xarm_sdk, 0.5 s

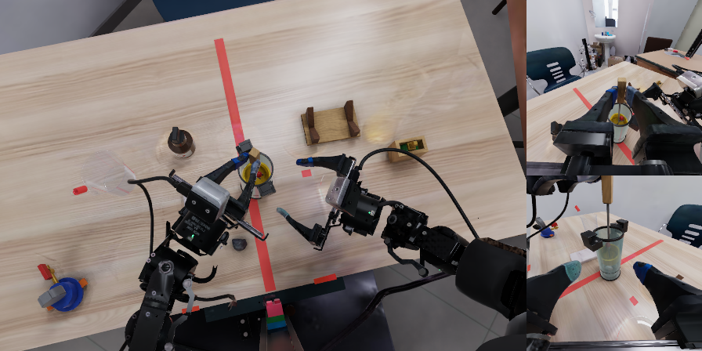R 262 -61 104, 56 80 -20, 82 -57 1, 83. L 295 -1 205, 69 -72 -6, -72 -69 1, 12. Camera 148 15 779, 21 -5 -98, -21 -98 1
right.set_servo_cartesian([262.2, -60.8, 104.2, 178.4, -78.6, 56.7])
right.set_gripper_position(755)
left.set_servo_cartesian([294.6, -1.1, 204.6, 168.1, -86.6, -34.2])
left.set_gripper_position(112)

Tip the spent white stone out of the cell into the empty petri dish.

right.set_servo_cartesian([267.7, -47.1, 80.5, 178.0, -77.1, 56.6])
right.set_gripper_position(761)
left.set_servo_cartesian([296.4, 2.2, 272.5, 165.0, -87.8, -30.9])
left.set_gripper_position(0)
